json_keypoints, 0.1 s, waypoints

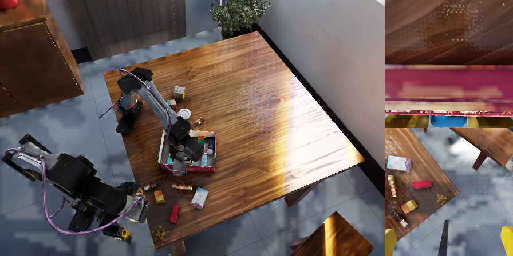R 273 -277 311, 46 0 -89, -1 -100 -1, 93. L 326 46 30, 3 -5 -100, -98 -18 -2, 31. Camera 495 -430 1084, -14 53 -84, 97 24 -1
{"right": {"points": [218.7, -277.7, 417.3, 274.2, -220.8, 311.1, 272.8, -333.8, 309.9]}, "left": {"points": [322.0, 52.3, 150.0, 300.9, 41.6, 29.6, 351.1, 50.6, 30.8]}}

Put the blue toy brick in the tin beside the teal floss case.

{"right": {"points": [218.5, -277.7, 417.5, 274.1, -220.8, 311.3, 272.6, -333.7, 310.1]}, "left": {"points": [321.0, 57.4, 142.8, 299.9, 43.4, 23.3, 345.2, 50.7, 23.3]}}
